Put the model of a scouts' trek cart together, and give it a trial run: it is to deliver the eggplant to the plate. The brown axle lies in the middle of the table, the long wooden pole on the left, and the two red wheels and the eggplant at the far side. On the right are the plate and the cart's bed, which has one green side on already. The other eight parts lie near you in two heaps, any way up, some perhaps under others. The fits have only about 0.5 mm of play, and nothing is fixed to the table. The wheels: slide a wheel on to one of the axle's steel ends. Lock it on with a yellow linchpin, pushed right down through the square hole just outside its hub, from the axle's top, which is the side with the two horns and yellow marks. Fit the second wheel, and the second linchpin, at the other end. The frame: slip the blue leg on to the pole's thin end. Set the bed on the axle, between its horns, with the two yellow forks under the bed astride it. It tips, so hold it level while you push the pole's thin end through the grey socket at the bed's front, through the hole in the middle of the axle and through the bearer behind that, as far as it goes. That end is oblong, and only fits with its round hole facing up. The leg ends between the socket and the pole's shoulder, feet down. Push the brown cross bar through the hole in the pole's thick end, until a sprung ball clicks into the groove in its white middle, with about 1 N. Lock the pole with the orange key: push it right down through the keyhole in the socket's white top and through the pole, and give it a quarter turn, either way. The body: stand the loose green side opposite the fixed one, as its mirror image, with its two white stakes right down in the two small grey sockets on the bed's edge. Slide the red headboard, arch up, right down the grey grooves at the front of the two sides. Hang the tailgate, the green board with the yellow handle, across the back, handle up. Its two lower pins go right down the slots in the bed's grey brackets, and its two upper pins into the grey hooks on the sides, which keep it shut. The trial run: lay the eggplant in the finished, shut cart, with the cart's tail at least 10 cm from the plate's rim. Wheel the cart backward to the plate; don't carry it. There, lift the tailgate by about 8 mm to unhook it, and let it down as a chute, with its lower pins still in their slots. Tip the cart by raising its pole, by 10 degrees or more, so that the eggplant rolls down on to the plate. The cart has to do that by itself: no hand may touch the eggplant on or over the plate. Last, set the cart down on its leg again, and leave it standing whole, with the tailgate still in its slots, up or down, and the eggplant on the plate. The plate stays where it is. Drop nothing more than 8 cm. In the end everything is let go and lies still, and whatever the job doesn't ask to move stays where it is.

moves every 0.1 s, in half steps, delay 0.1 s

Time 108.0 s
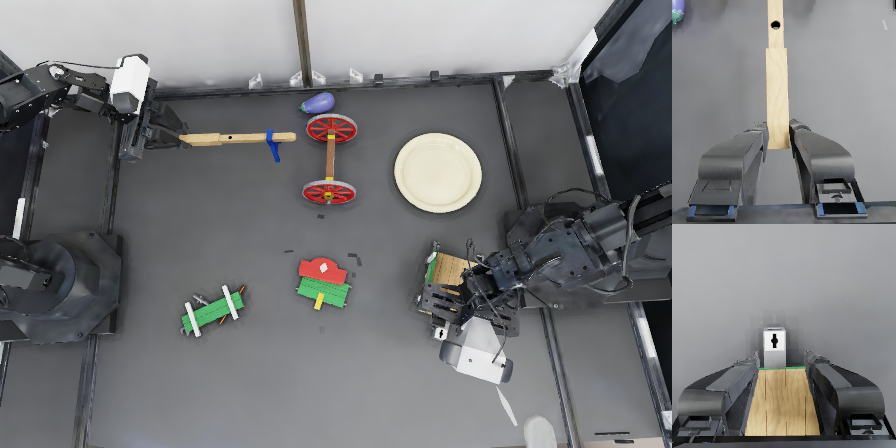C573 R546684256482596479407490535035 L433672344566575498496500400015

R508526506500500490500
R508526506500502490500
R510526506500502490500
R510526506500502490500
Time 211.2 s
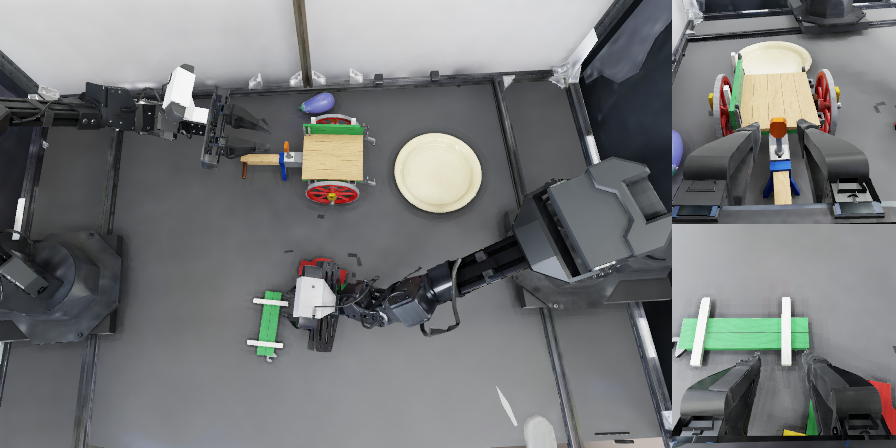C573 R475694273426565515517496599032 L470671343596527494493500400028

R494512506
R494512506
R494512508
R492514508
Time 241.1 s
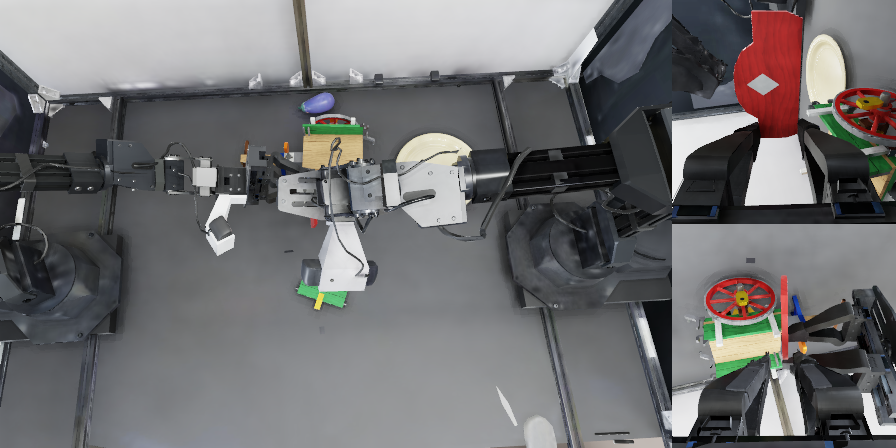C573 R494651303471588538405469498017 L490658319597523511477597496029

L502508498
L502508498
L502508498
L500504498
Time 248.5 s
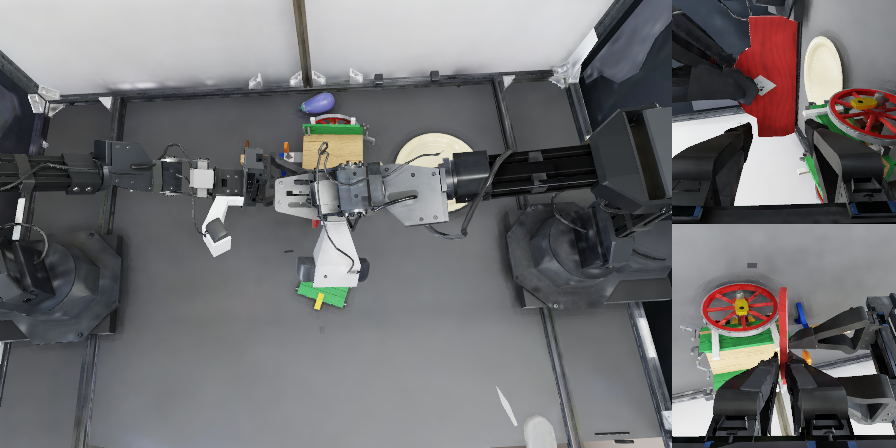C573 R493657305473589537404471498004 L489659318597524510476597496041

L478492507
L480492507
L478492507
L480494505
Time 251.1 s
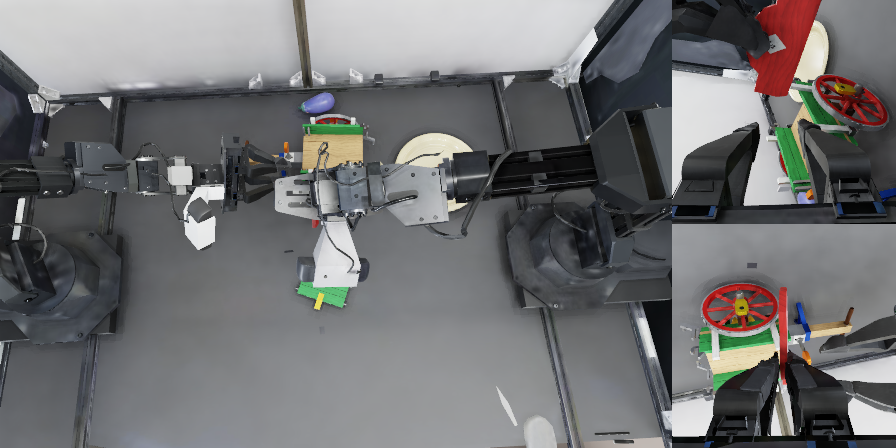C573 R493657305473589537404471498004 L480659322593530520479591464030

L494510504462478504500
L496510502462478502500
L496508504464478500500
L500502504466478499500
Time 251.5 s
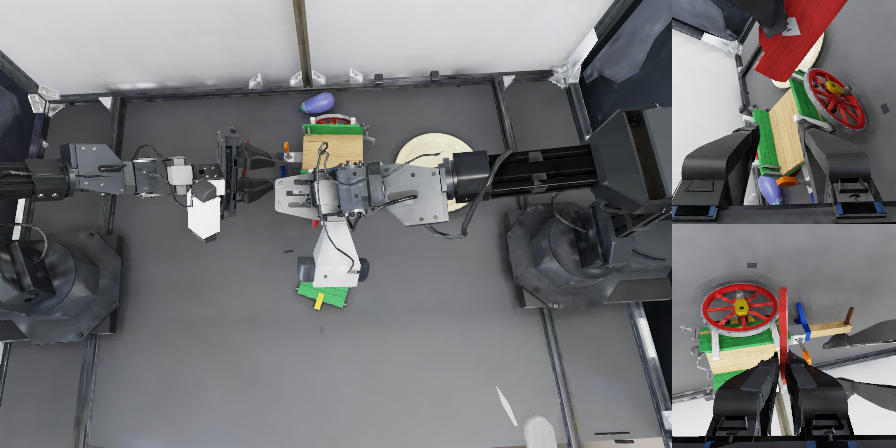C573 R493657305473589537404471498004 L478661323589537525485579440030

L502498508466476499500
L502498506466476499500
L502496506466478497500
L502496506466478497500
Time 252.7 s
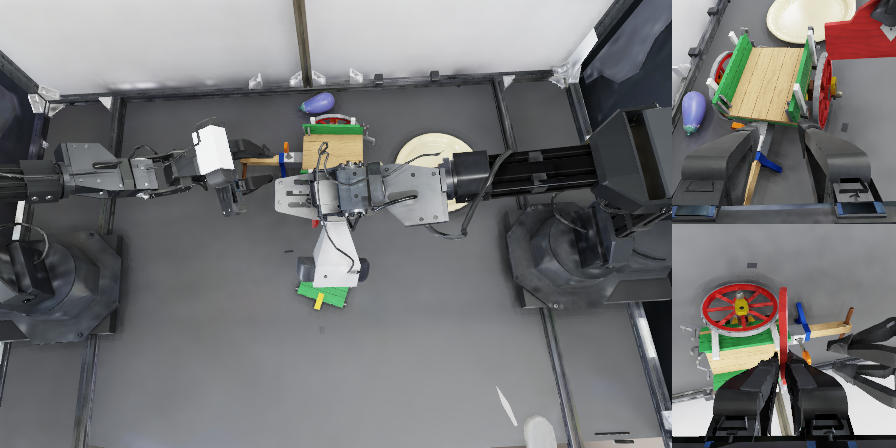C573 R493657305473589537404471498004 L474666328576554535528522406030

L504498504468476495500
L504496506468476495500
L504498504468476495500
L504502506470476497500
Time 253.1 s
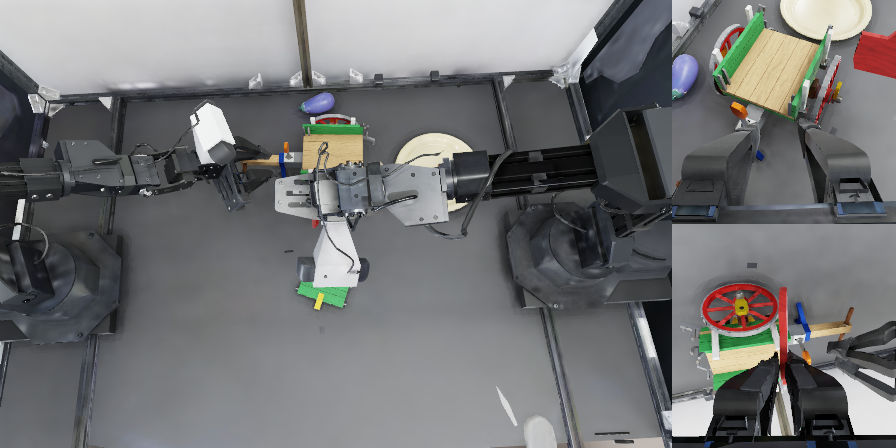C573 R493657305473589537404471498004 L472668329572560535544500410030

L504508504472478497500
L506510504482486499500
L504508504480484499500
L504506506474480497500
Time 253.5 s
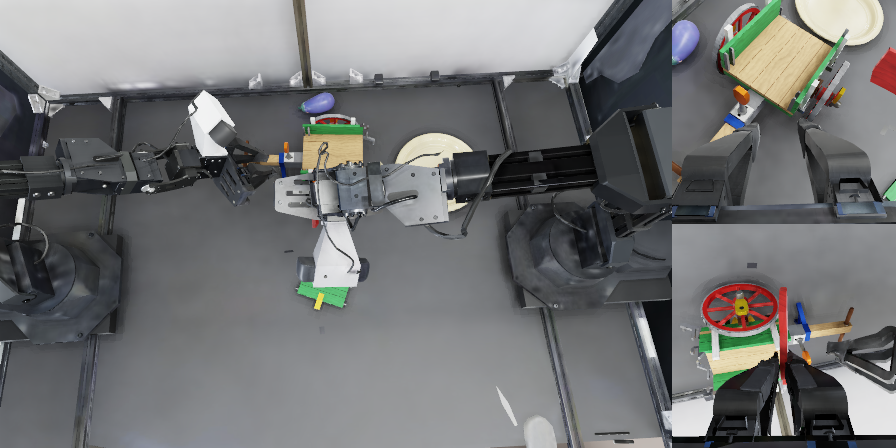C573 R493657305473589537404471498004 L472669329568564534556484419030

L500508510470474497500
L501506512470472497500
L499506514470472497500
L501506512472472497500
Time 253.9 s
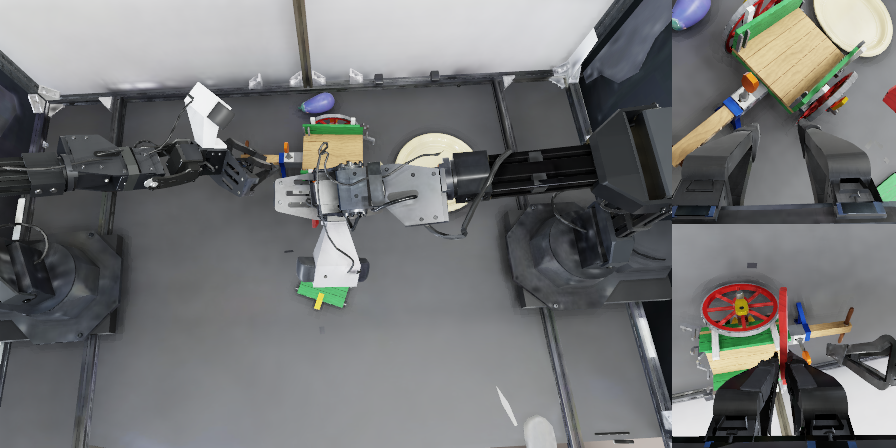C573 R493657305473589537404471498004 L471670330564570532570465437030

L502506510484484499500
L506500506
L506500504
L508498502
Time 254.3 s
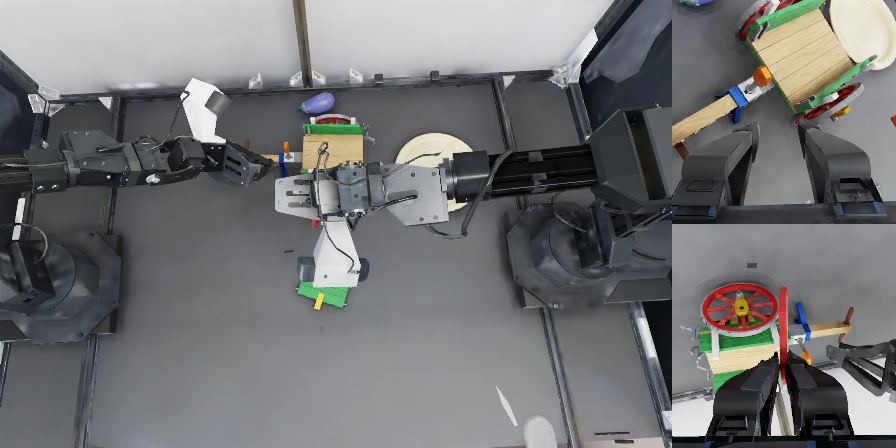C573 R493657305473589537404471498004 L470671330562572532574459446030

L508498504
L508498504
L504502502
hold
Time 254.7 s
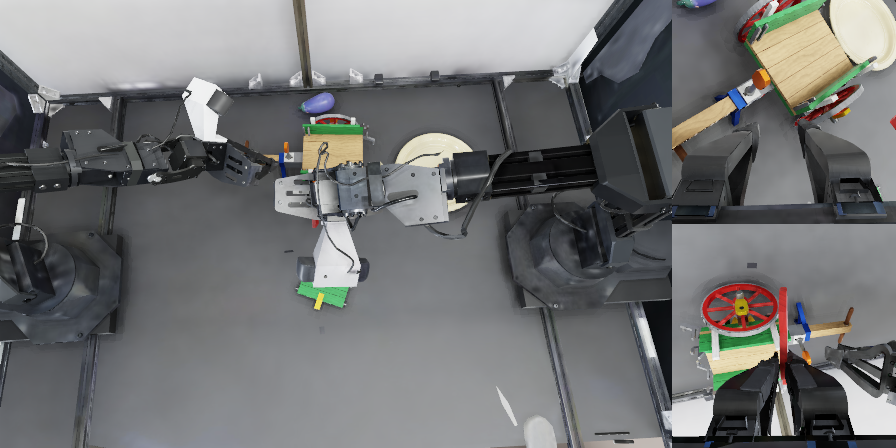C573 R493657305473589537404471498004 L471671331562572532574460446030

hold
hold
hold
hold
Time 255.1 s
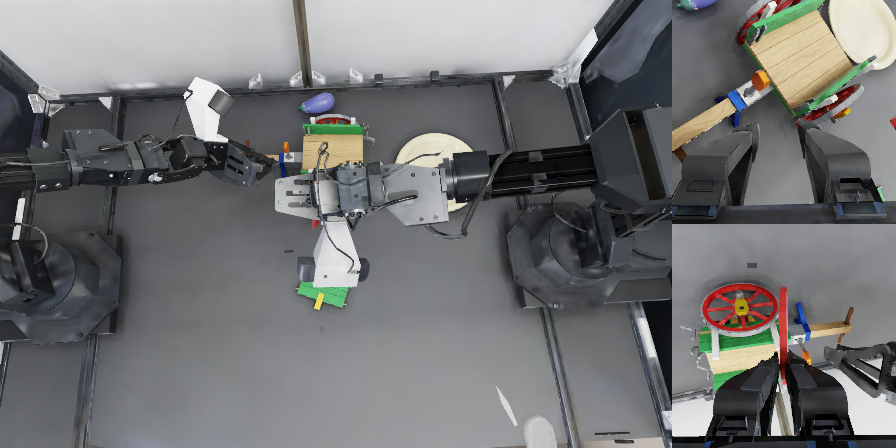C573 R493657305473589537404471498004 L471671331562572532574461445030

L498502504488488497500
L496504508476476495500
L492508510468470495500
L492508510468468495500
L492510508468466495500
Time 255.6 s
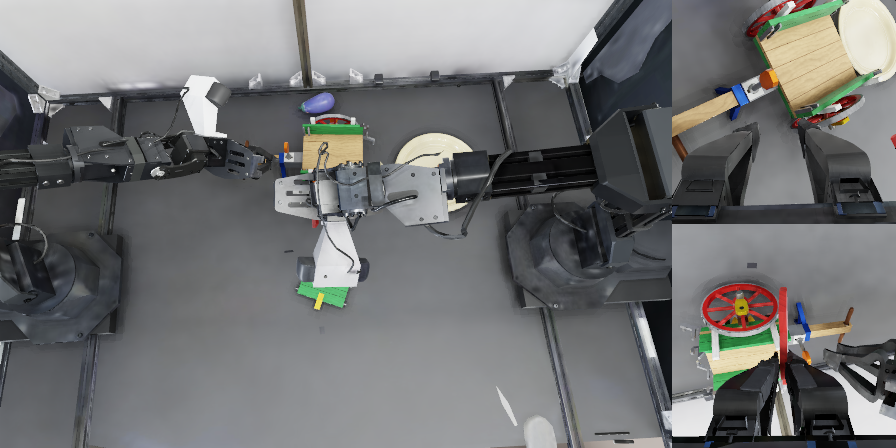C573 R493657305473589537404471498004 L471671332560574530579452461030

L492508508468468495500
L492508506470470497500
L490508510468466497500
L492508508468466495500
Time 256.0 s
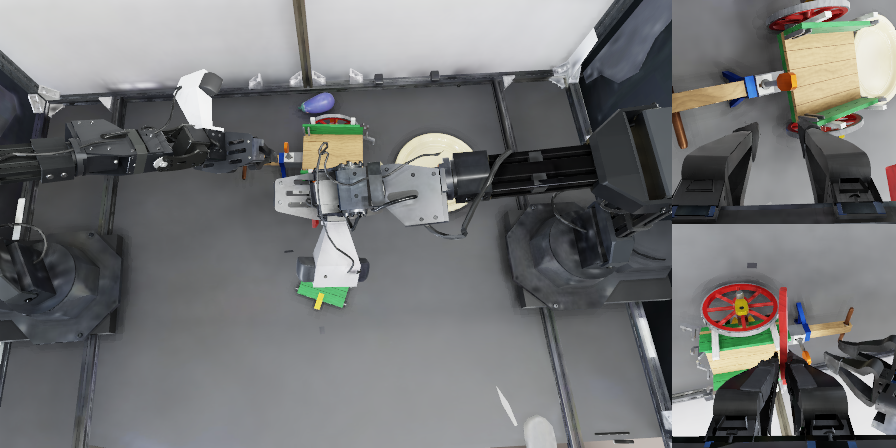C573 R493657305473589537404471498004 L469672333556578527582444491030

L492508508468468495500
L492508508468468495500
L492508508468466497500
L492510508468466497500
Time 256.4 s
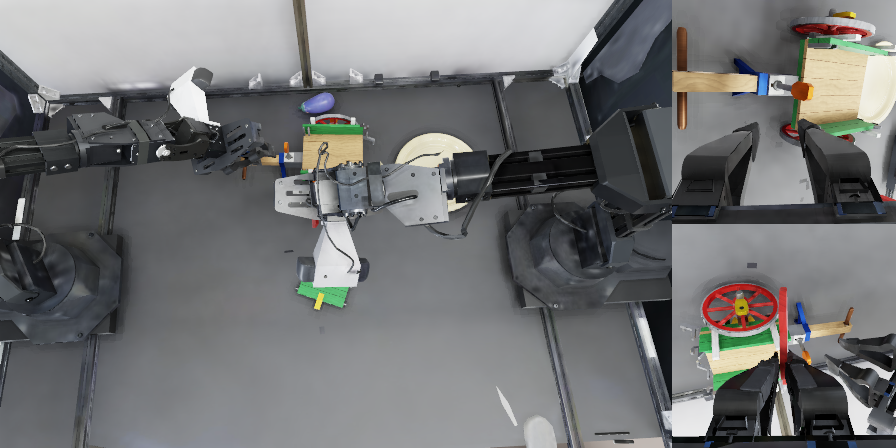C573 R493657305473589537404471498004 L469673335554581522579442518030

L492508508470466497500
L492508508470466497500
L492508508470466495500
R493498528498502496496 L492508508472470497500
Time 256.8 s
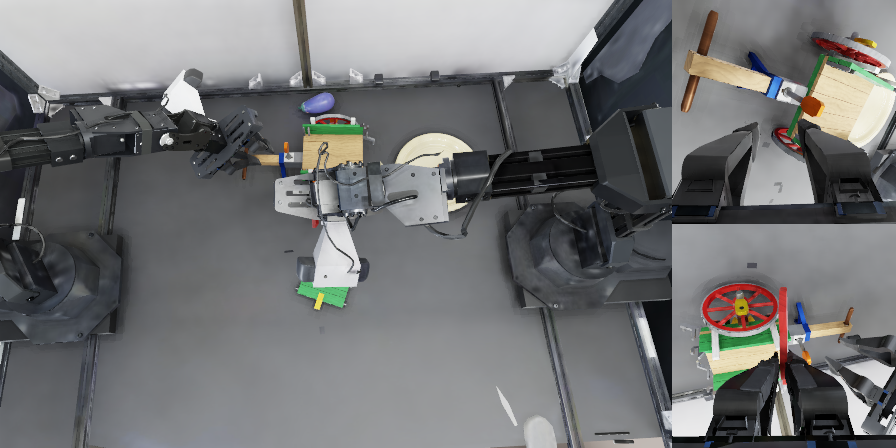C573 R493657305473589537404471498004 L468674336552583519573445541030

R483496557496502490496 L492506506474472497500
R483500573496506490496 L494506504478476497500
R484508581495508486496 L494506504478476497500
R484514581495506484496 L494506502478476497500
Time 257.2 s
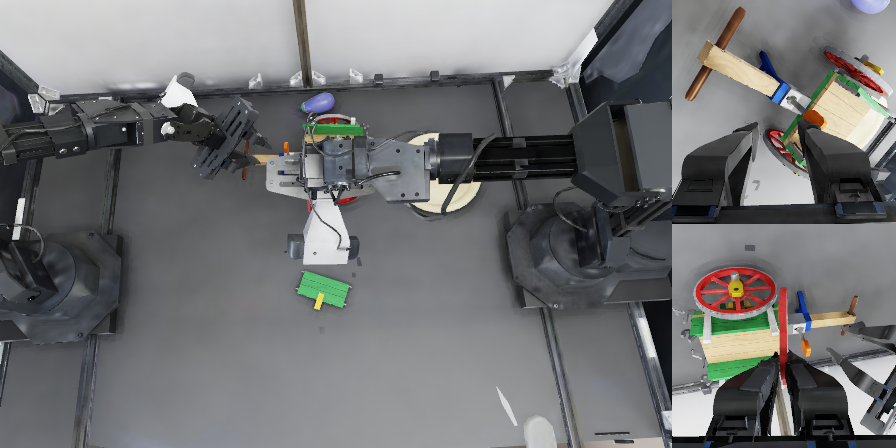C573 R491657314477590536403476500004 L467675337551585515564451560030

R487516571495504484496 L494506504480478499500
R489516576495506484496 L494504504478478499500
R487518575495504484496 L494504504476474499500
R489514572495504484496 L494504504480476497500
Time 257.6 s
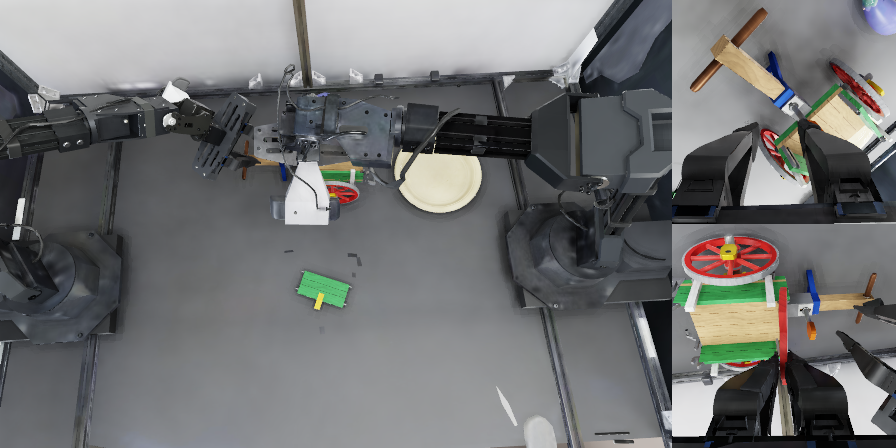C573 R488659328488593534401486503004 L466676338550586510552460575030

R491520570497506486496 L494504504478474497500
R491526564497504488496 L494506504474472497500
R494520546496502492496 L494504502480478499500
R501526524498502494496 L494502504478476499500
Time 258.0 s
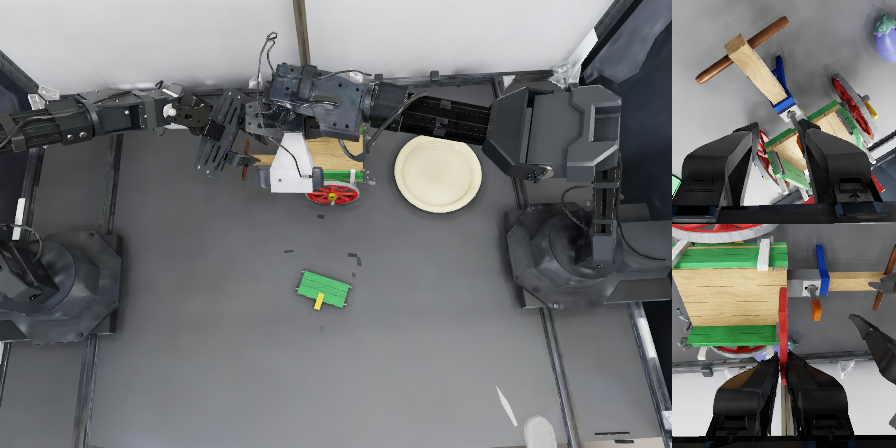C573 R486663339496595532400494505004 L466677340551586507540470587030

R504532508 L496502506474472499500
R504526502 L496502504480480499500
R506518500 L498502506480478499500
R506512498 L498502506476472497500
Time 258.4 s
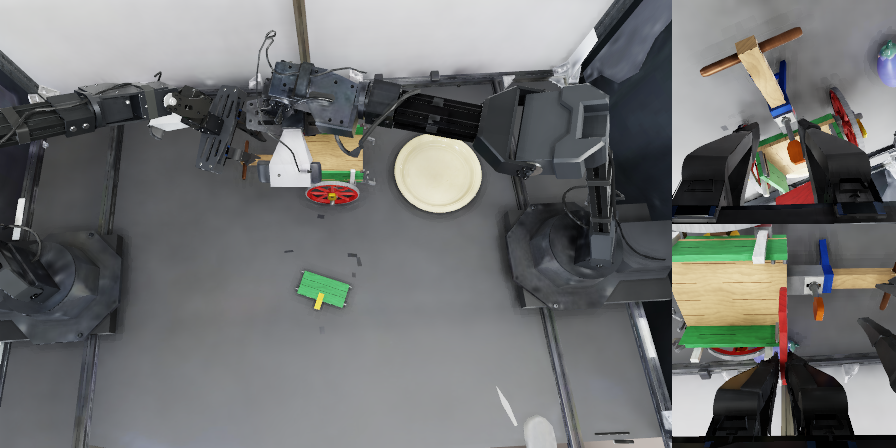C573 R486665340496595532400494505004 L465677341551586504529479593030

R506510498 L494506506470466497500
R504508498 L494508506468466499500
R504508498 L494512500476474499500
R504506498 L496514496484486499500
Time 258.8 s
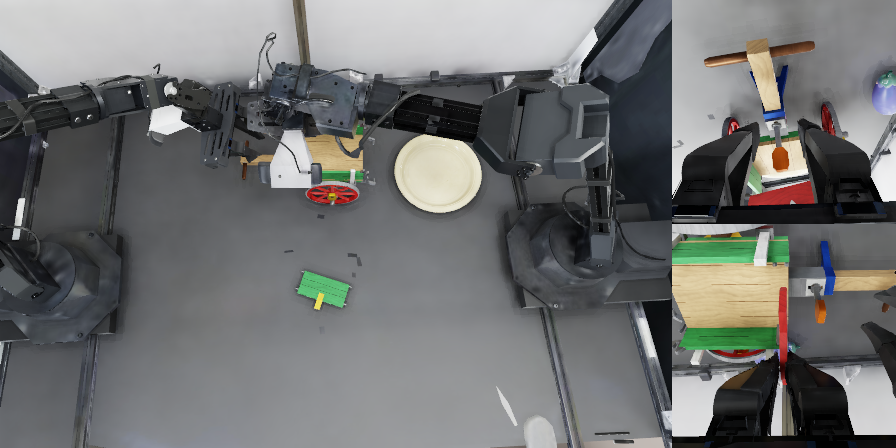C573 R486666340497595531400495505004 L465678343551586499509495599030

R504506500 L496516492488490501500
L494518490490492502500
L492518490492492502500
L493520488492492502500
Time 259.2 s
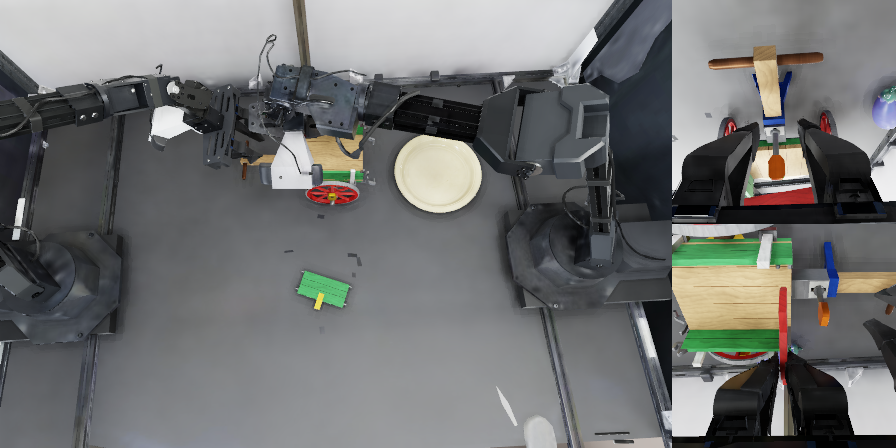C573 R487667339497595531400495506004 L465680343552586498506499600030

L492518490492494502500
L493514488494496502500
L492508492494496502500
L492506492
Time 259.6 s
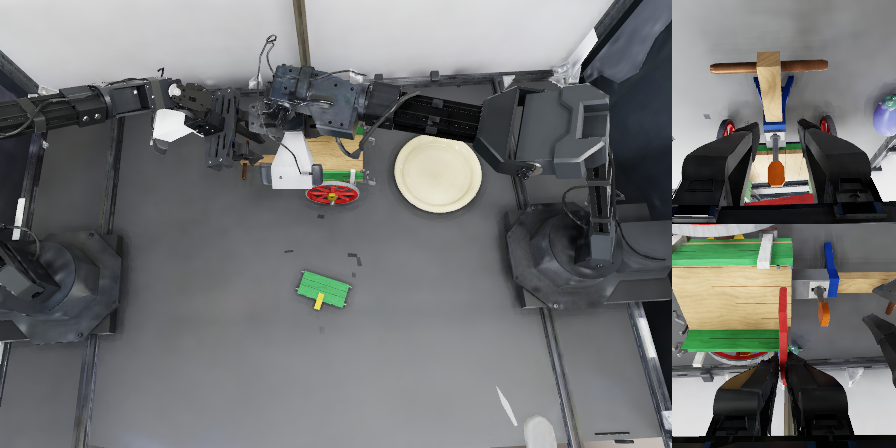C573 R487667339497595531400495506004 L465681343552585498504501600030

L492506492
L492506492
L494506492
L496502496
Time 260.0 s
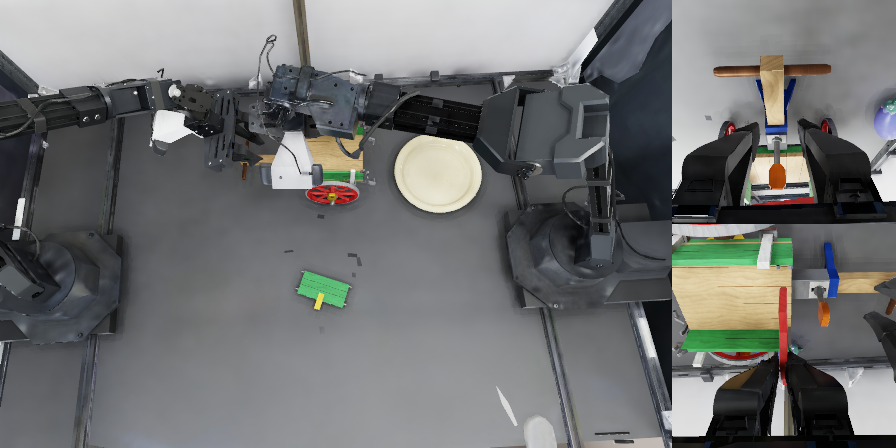C573 R487667339497595531400495506004 L464682342551586497503502600030

hold
hold
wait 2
L504510500
L506520500
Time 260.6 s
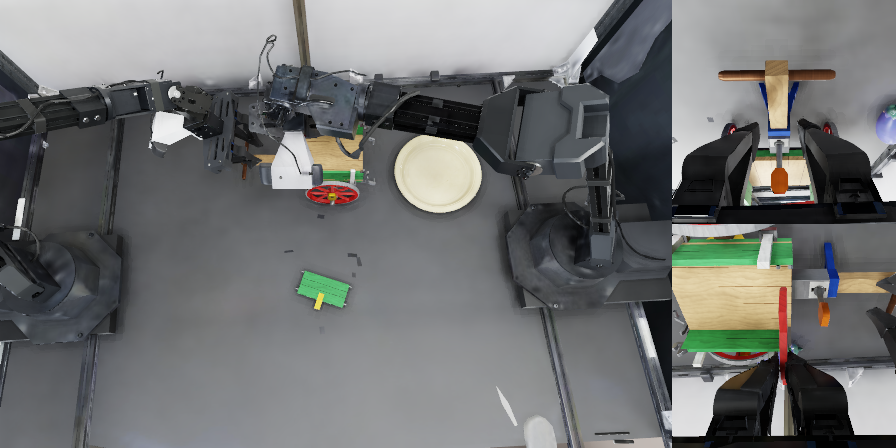C573 R487667339497595531400495506004 L464682342551586496502503600030

L506524498
L506526496
L506526494
L506526494
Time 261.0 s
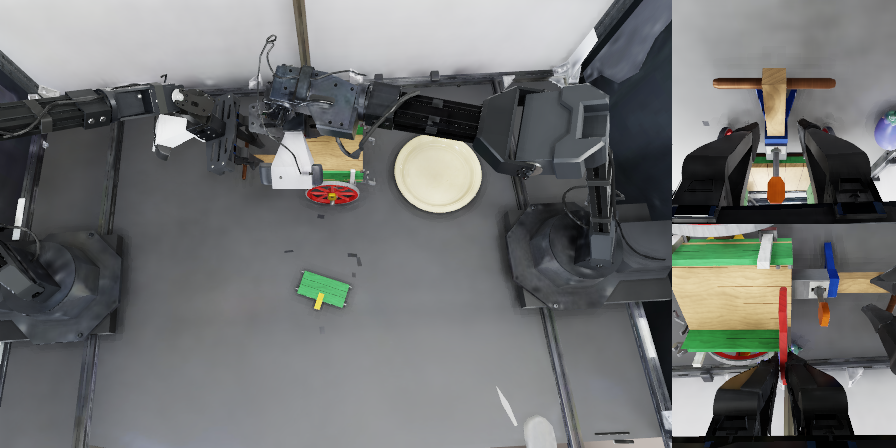C573 R487667339497595531400495506004 L465685342552586497501503600030

L506520492
L506520492
L508522492
L508522490
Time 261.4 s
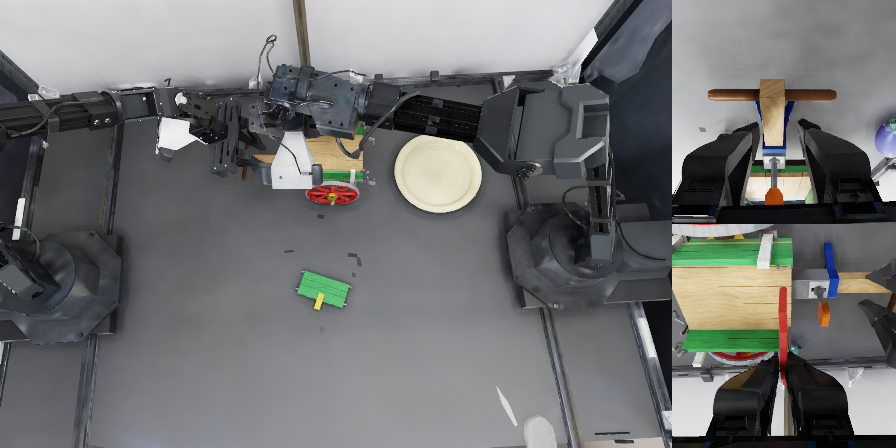C573 R487667339497595531400495506004 L465688343552586497500503600030

L508516492
L504512492
L504508492
L504508494
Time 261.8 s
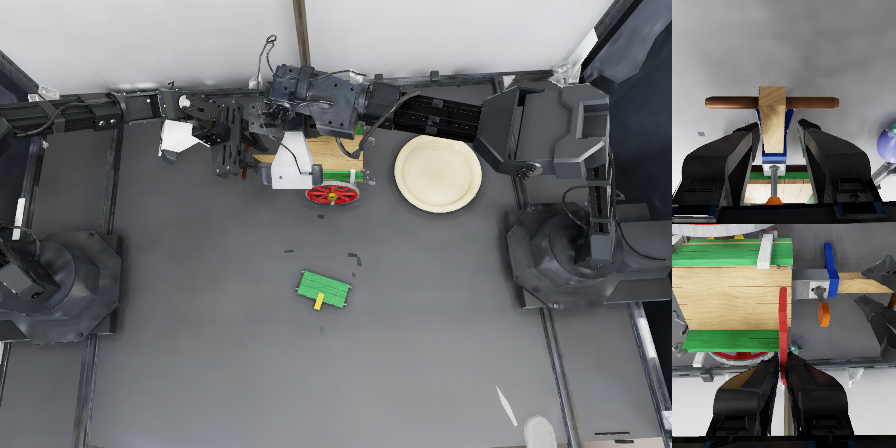C573 R487667339497595531400495506004 L465689343552586497500503600030

L504508492
L504506494
L502506494
L504502496
L500502496
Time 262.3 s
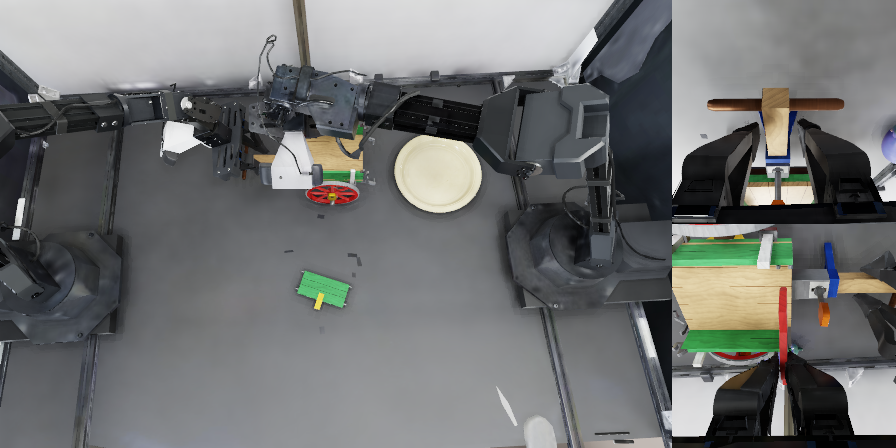C573 R487667339497595531400495506004 L466690342551586497502503600030

hold
hold
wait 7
L500500500502500500469
L502498502502500500469
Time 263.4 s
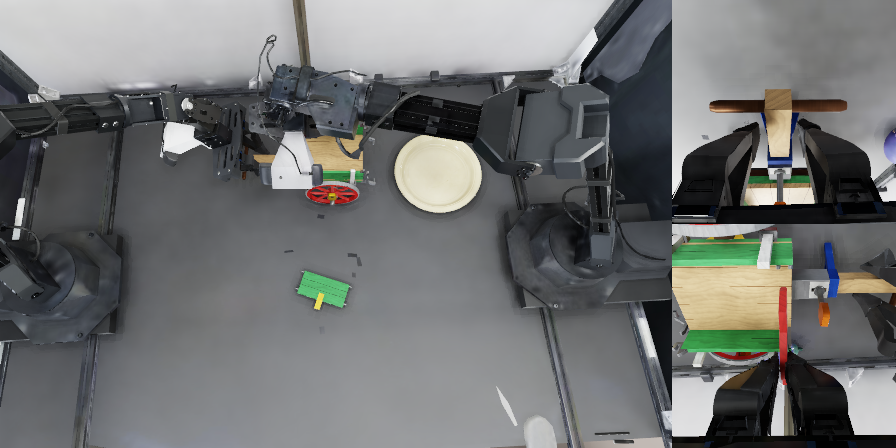C573 R487667339497595531400495506004 L466690342551586496502503600023

L502498502502500500483
L500498502502500500485
L500498502502500500485
L500498500500500500485
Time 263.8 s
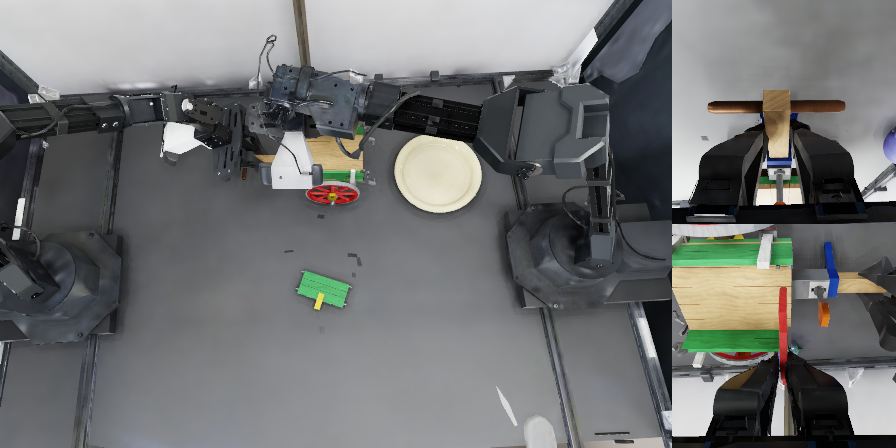C573 R487667339497595531400495506004 L466690342551586497502502600015

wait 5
R498504500
R498510500496500500496
R500514500
R500514502
R502518504
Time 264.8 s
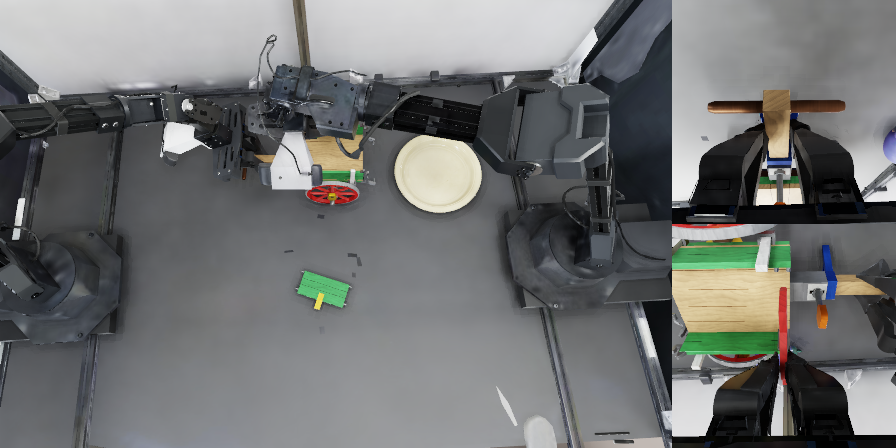C573 R486667339497595530400495506004 L466690342551586497502502600015

R504520504
R504522502
R504520500
R502520498
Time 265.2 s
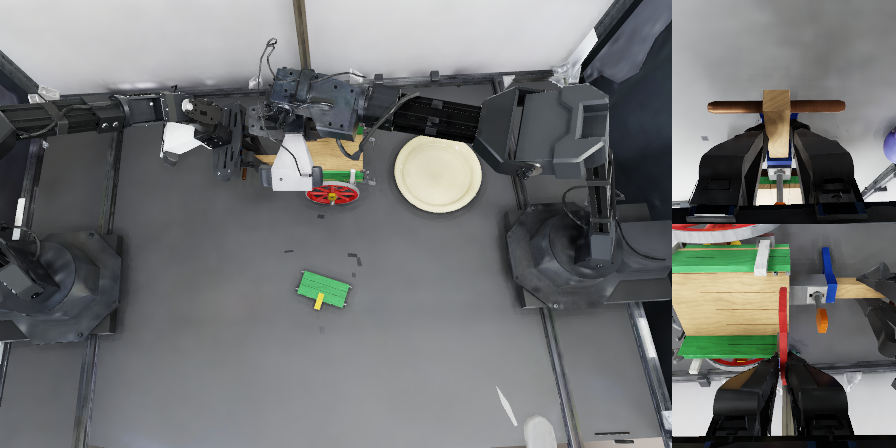C573 R486669339496595530400495505004 L466690342551586497502502600015

R502522494
R500522496504500498496
R502524496506500498496
R502524496510500496496
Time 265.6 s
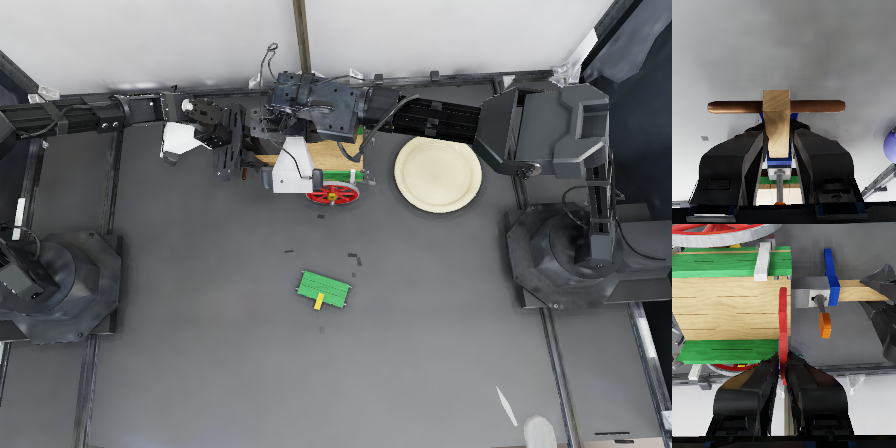C573 R487671339497595531400495506004 L466690342551586497502502600015

R500520492512498497496
R500520496512498499496
R500520498510500498496
R500518498506500498496
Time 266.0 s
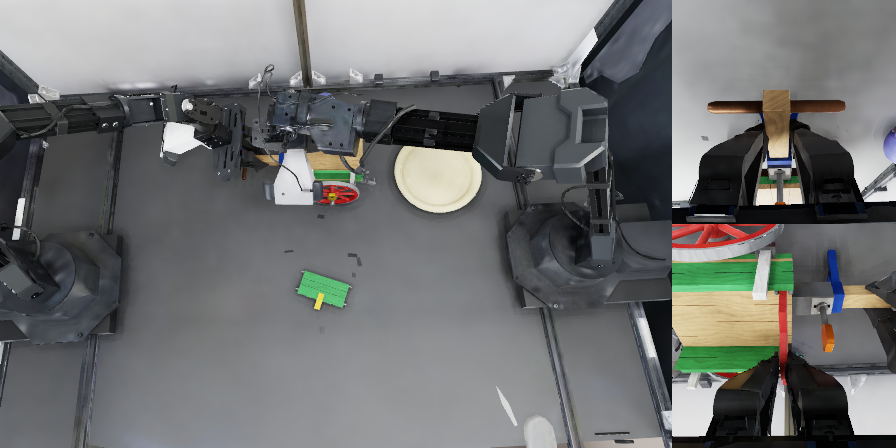C573 R487674338498593537400495506004 L466690342551586497502502600015

R500518498
R500522500
R500526500
R500524498
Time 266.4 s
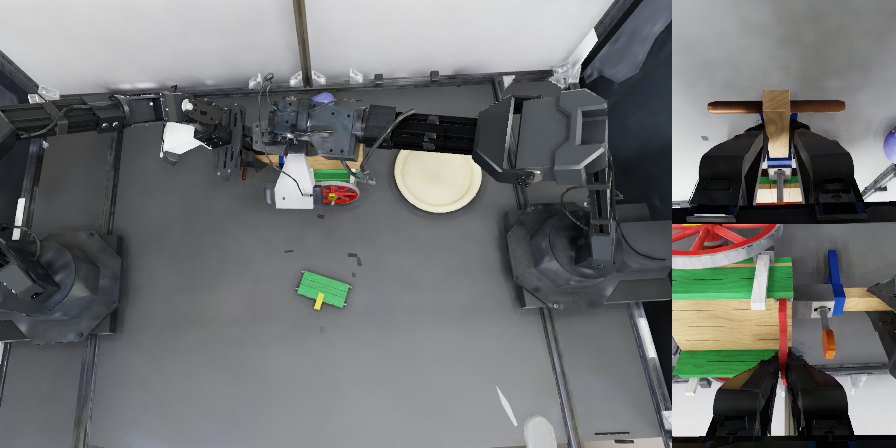C573 R487676338497592539400495506004 L466690342551586497502502600015

R500522498
R500516498
R502516498
R500512498
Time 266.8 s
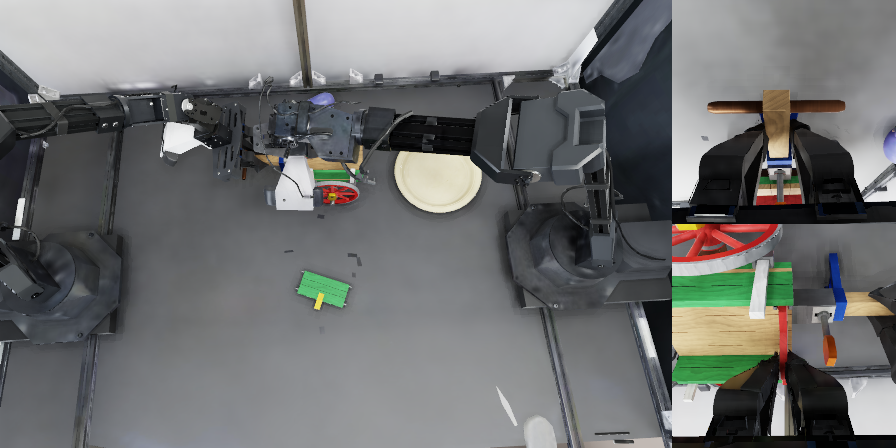C573 R487677338497592539400495506004 L466690342551586497502502600015

R500510498
R500510498
R500508498
R500506500
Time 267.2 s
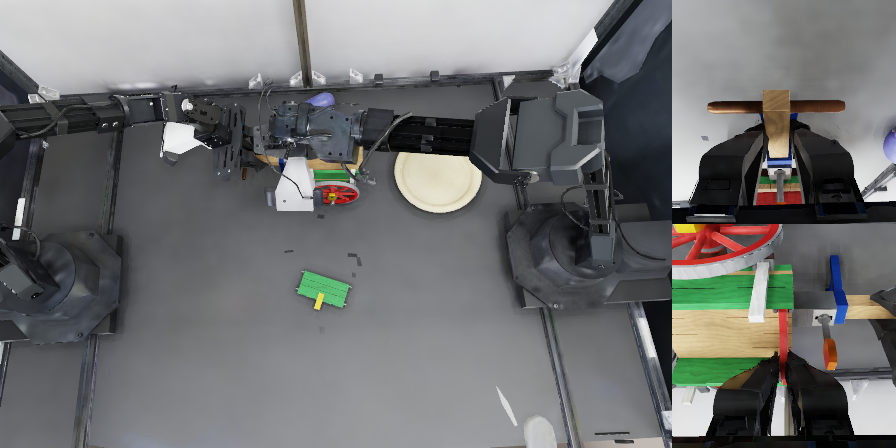C573 R487678338498592539400495505004 L466690342551586497502502600015

hold
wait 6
R500502498502500500514
R500502500502500500513
R500500500500500500510
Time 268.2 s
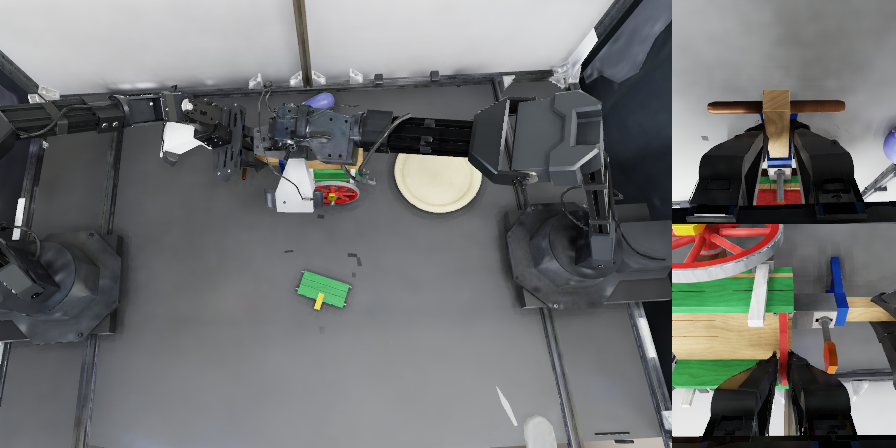C573 R487679338498592540400496505015 L466690342551586497502502600015

hold
R500494500
R498494500
R494446494500500504500
R493400488500500508500
R492388454496504510516
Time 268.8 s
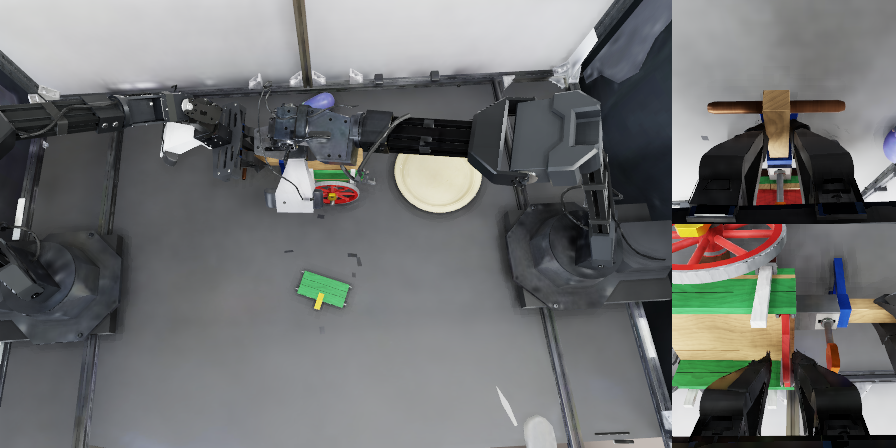C573 R487677338499592539400497506016 L466690342551586497502502600015

R496398420492508510516
R502438402488508505509
R504462404488508505500
R508478414488508503500
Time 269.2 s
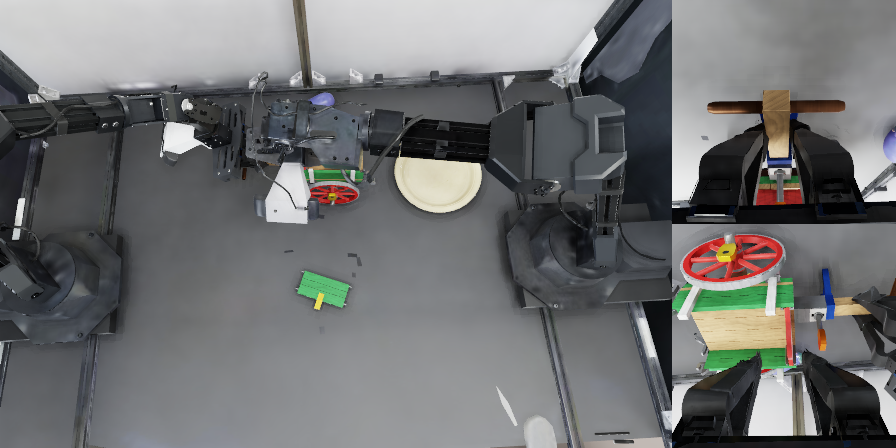C573 R487664326498594535401494511031 L466690342551586497502502600015

R512492416488510503500
R512502416486510503500
R508506416488510503500
R506510416488508503500
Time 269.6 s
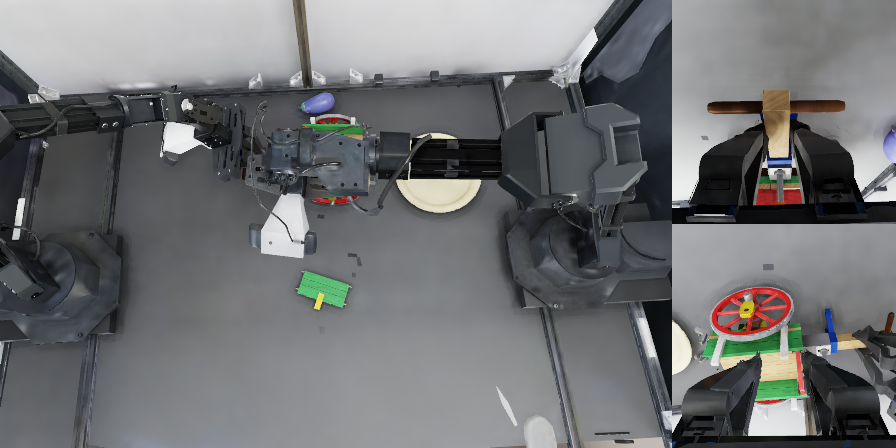C573 R488664311499596528402494518031 L466690342551586497502502600015

R508514418488508503500
R508516420488508505500
R508520420488508505500
R506524420488508503500
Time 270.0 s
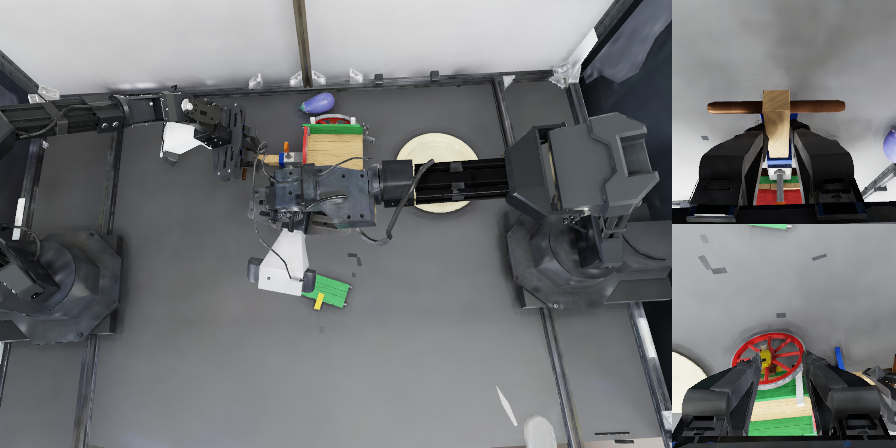C573 R489669296499598521403494524031 L466690342551586497502502600015

R505526424488508503500
R505536428488508503500
R507548432490508502500
R507554434490508500500
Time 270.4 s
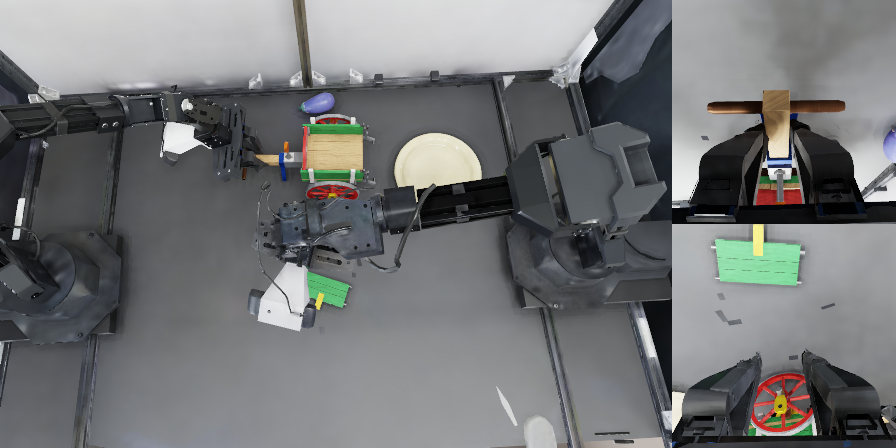C573 R489673285498599515405494529031 L466690342551586497502502600015

R506542450492504498500
R506546454492504500500
R506546456492506500500
R504548458494506500500
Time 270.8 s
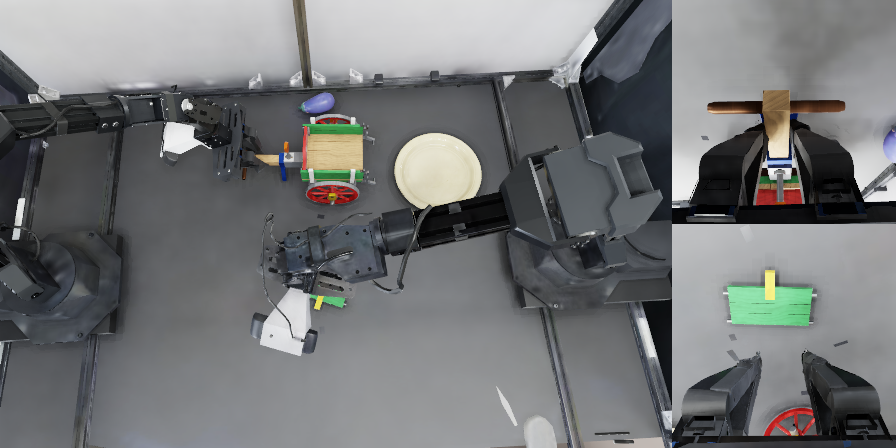C573 R490680276498599510406495532031 L466690342551586497502502600015

R506542462494504500500
R505532472
R503528480
R501528488
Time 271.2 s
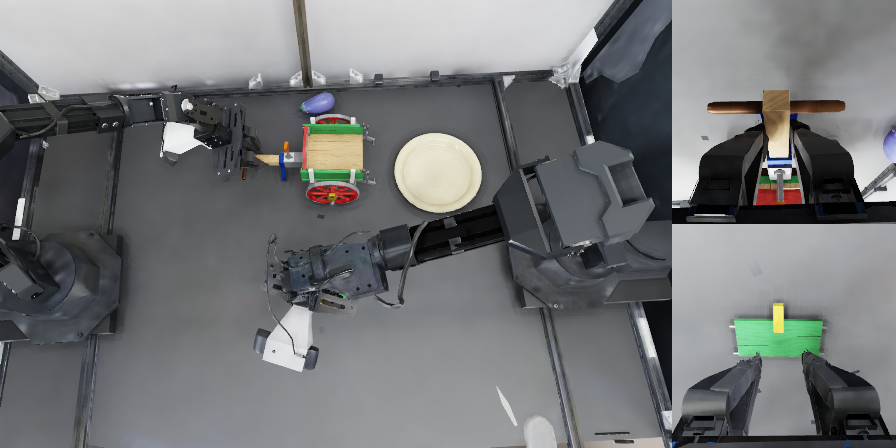C573 R490686271498600508406495534031 L466690342551586497502502600015

R504528490498502498500
R504524490
R502522490
R502522490
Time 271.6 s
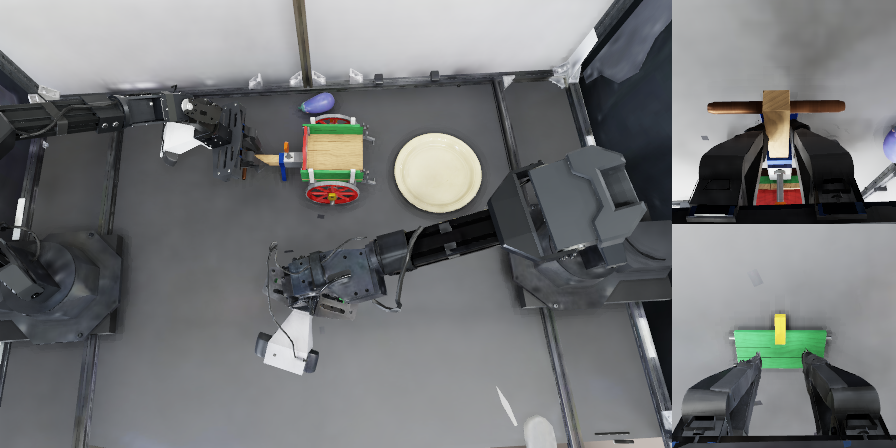C573 R490690270498600507406496535031 L466690342551586497502502600015

R502522490498502500500
R502520492
R502512494
R504508496
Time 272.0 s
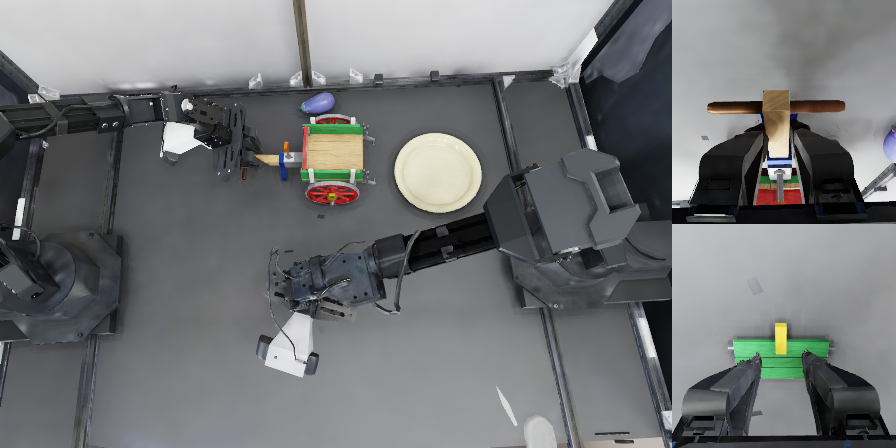C573 R490692269498600507406495535031 L466690342551586497502502600015

R504506498
R504506496
R504506496
R502504498
R502504496
R502502498
hold
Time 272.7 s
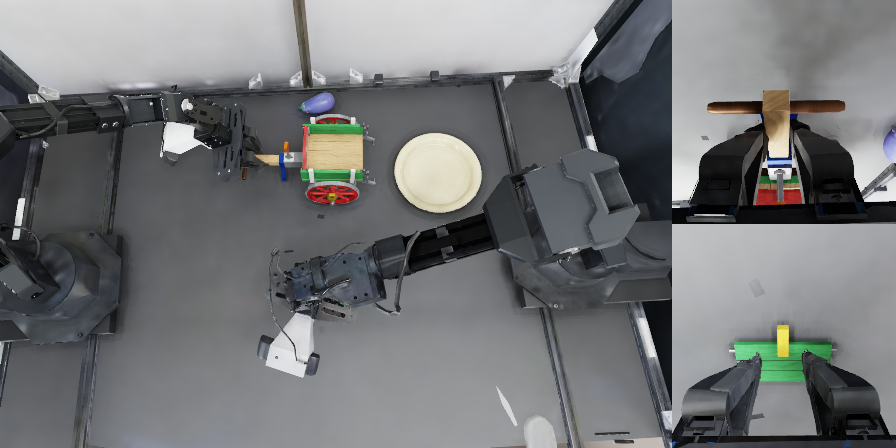C573 R490693268498600507407496535031 L466690342551586497502502600015

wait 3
R500514500
R500526500
R500524498
R500522500
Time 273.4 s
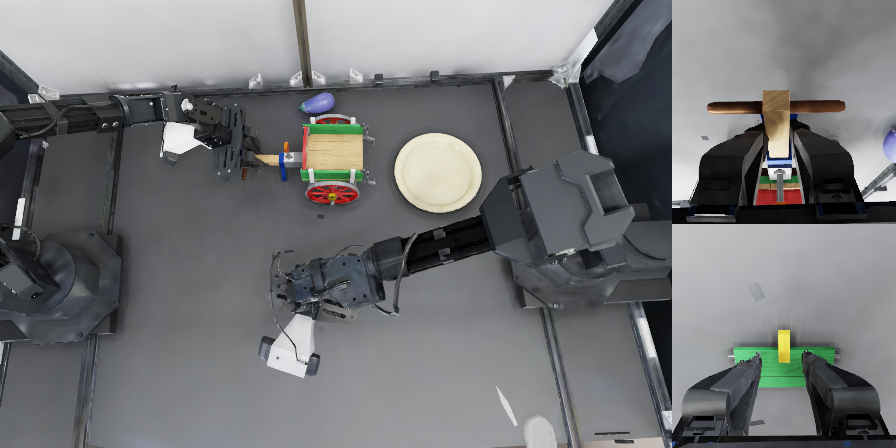C573 R491696268498600507407496535031 L466690342551586497502502600015

R500520500
R500520498
R500514498
R500512498
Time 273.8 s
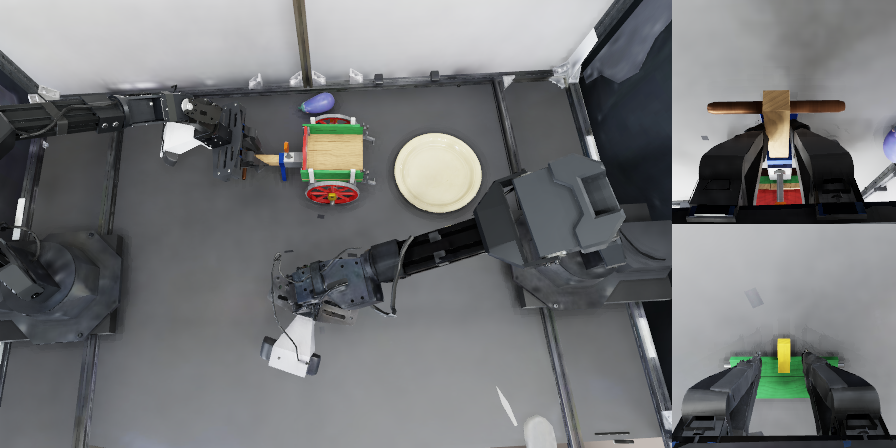C573 R491700268498600507407496535031 L466690342551586497502502600015

R500514500
R500516500
R500512500
R500504500
